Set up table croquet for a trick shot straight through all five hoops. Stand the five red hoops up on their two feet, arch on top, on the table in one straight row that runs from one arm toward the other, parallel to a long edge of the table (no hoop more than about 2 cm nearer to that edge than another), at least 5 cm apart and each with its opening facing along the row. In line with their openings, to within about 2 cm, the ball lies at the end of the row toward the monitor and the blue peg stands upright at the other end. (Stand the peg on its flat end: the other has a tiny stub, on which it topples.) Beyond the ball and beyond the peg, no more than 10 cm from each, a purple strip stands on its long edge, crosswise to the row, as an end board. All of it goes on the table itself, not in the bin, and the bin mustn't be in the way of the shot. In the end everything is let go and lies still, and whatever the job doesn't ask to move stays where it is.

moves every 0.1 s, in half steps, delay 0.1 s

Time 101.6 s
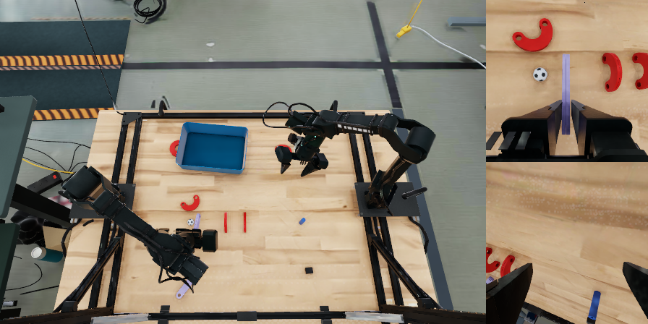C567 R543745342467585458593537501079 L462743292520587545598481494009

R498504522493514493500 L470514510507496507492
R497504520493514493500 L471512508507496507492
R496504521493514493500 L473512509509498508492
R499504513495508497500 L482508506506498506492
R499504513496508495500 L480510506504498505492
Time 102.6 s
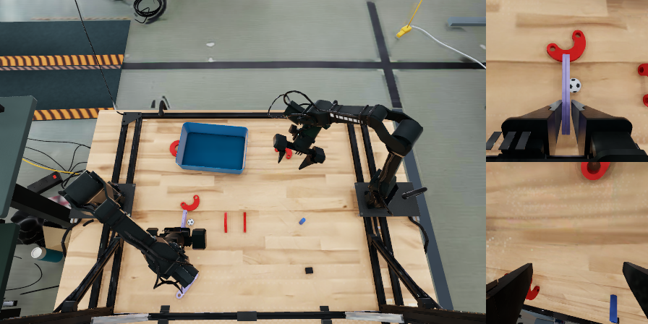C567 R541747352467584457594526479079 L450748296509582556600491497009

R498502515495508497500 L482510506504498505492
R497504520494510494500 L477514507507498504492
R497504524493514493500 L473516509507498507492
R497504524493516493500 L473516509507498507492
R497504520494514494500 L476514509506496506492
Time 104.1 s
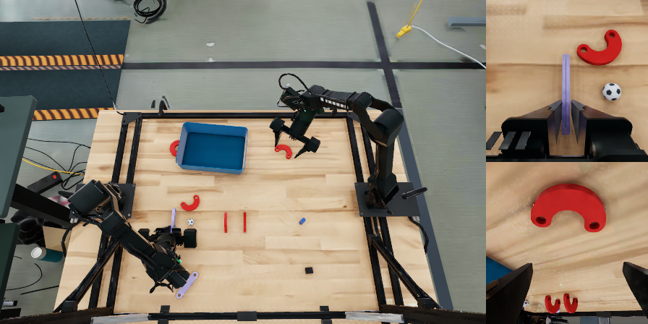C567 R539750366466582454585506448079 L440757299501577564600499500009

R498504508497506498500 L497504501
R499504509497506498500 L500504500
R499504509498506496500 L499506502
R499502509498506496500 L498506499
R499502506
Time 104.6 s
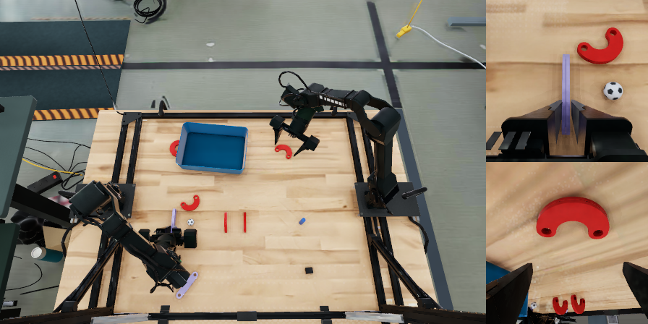C567 R539751369466582454582503443079 L440758299501577564600499500009

R500506504 L500504500
R498508503498502499500 L500504500
R499510502 L500504500
R501510503 L499506502
R501510503498502499500 L499506502
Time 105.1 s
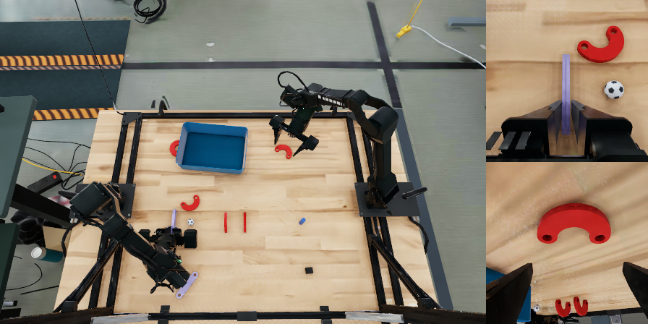C567 R539752369466582454582501442079 L440759299501577564600499500009

R499510502 L499506502
R500508500
hold
hold
hold
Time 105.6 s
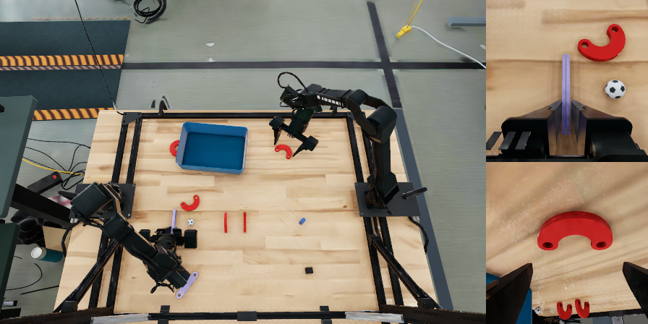C567 R539754370466582453581501442079 L440759299501577564600499500009

hold
R499508502
R499516502
R499520502
R499520502
R499520502
R499518502
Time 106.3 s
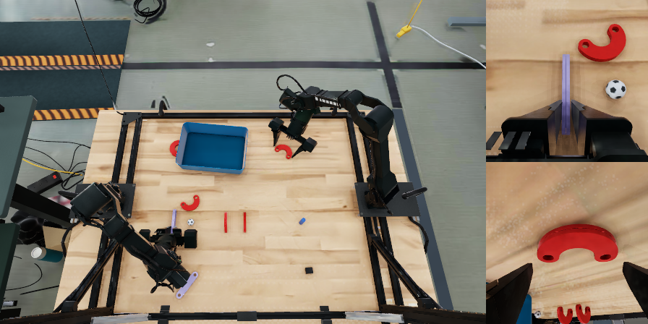C567 R539758370466582453581500442079 L440759299500577564600499500009

R500514500
R501510498
R501508498
R500504500
R500504500500502500460
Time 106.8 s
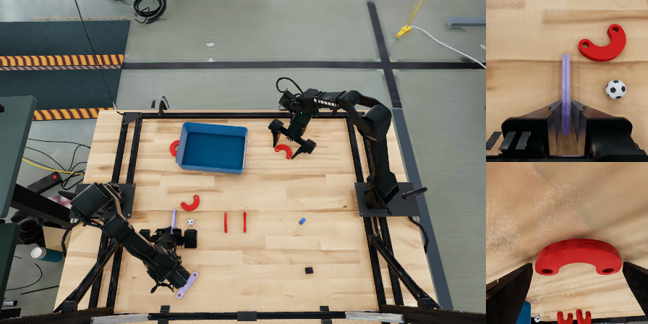C567 R539760370466582453581500441079 L440759299500577564600499500009

R498502499500500500460
R500500500500500500460
R500500500500500500460
R500502500500500500460
R500496500
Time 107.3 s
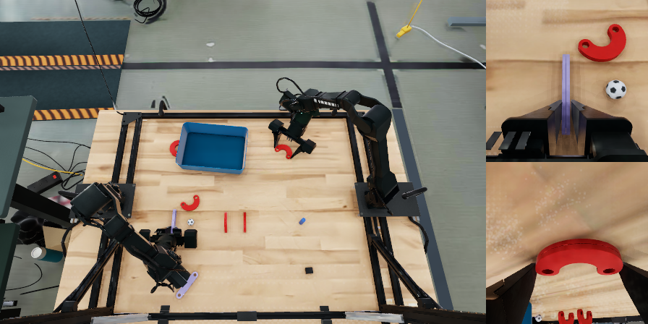C567 R539760370465581453581500441071 L440759299500577564600499500009

R500488500
R500480500
R502474501
R502472501
R500470500
R500478500
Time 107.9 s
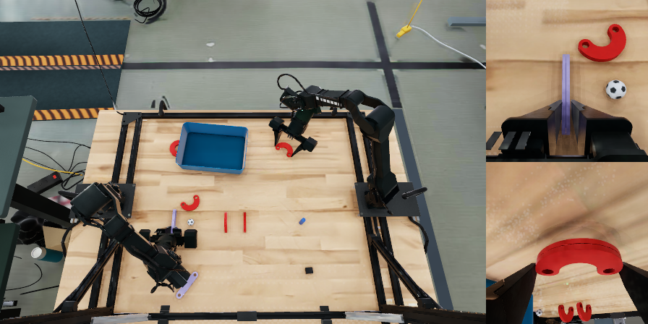C567 R539755370465581454581501441071 L440759299500577564600499500009

R500490500
R499498502
hold
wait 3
L500500500502500501524
L500500500502500501524
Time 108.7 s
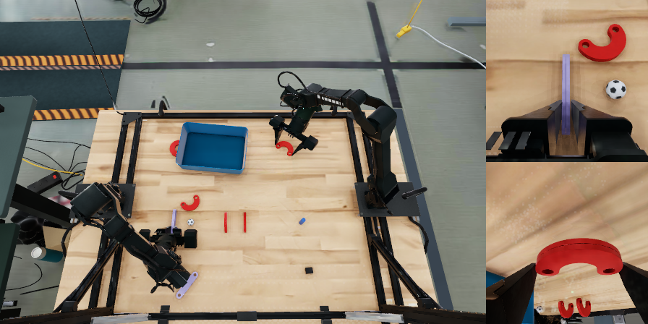C567 R539753370465581453581500441071 L440759299500577564600500500011

L500498500500500500519
hold
hold
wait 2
R499488497502498501490 L499496497
R499478494 L500490496
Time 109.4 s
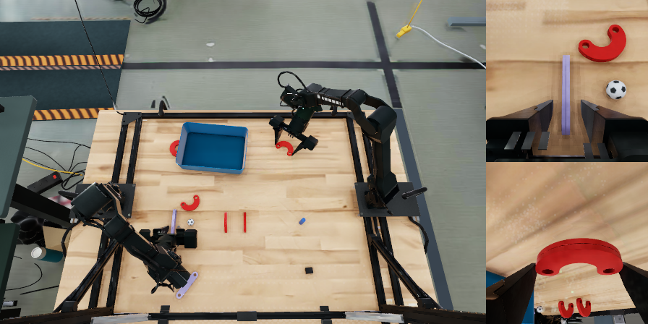C567 R539753370465582454581501441071 L440759299500577564600500500032

R495482485511490505490 L501484494
R494490475518484509490 L501484494
R492496474520482510490 L501486494
R492498474518482509490 L501484491
R492500474520482510490 L501480491
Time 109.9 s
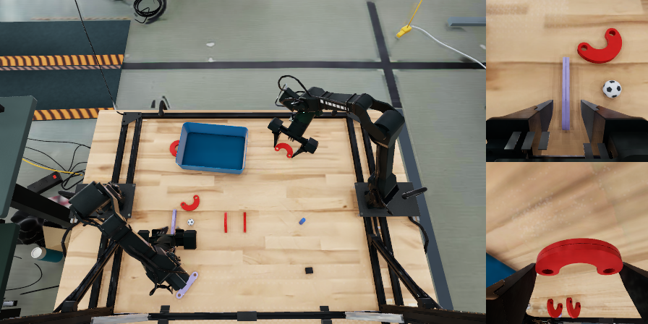C567 R537750365465585460587513452071 L440755298500577564600500500032

R493500472518482509490 L502478489498502499500
R493500472518482509490 L505482484492504502500
R492500474520480510490 L508484479488506504500
R492502474520482510490 L509486477486506503500
R492504474518482509490 L509490482486508503500
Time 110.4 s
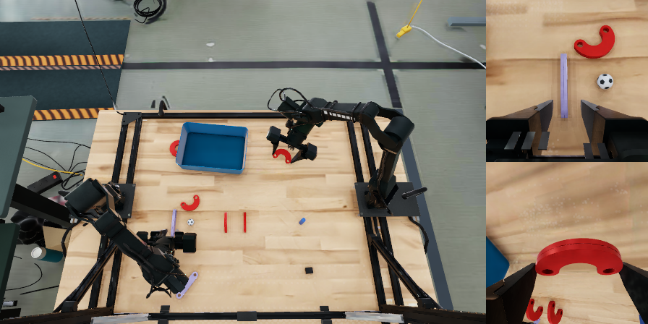C567 R536750359464588467591526468071 L441751294500580560600501498032

R493502472518482509490 L509494482485508505500
R493502472518482509490 L509496482485508505500
R493502472520482510490 L510498480485506505500
R492502474520482510490 L510498480485508505500
R492500474518482509490 L509500482486508503500
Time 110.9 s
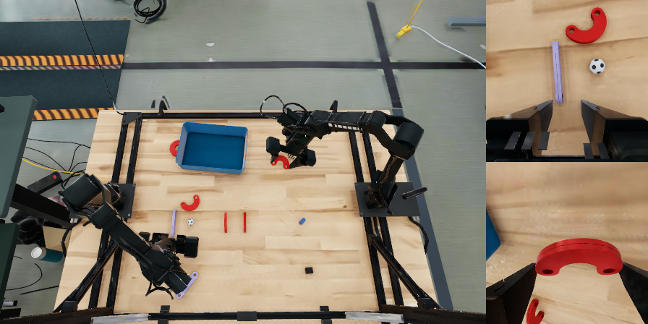C567 R534750353461589476592537488071 L443750290500587550599505491032

R492500474519482507490 L510500483486506503500
R493502472521482508490 L510500483485506505500
R493502472518482509490 L509498482485508505500
R493502472518482509490 L509500482485508505500
R492500471520482510490 L509500482485508505500
